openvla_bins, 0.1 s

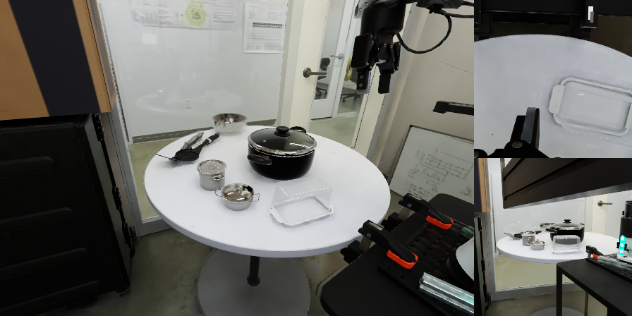R 294 -140 492, 3 97 24, -82 16 -55, 89. Camera 423, 2 -90 -44

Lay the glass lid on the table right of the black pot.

123 125 138 130 128 128 255
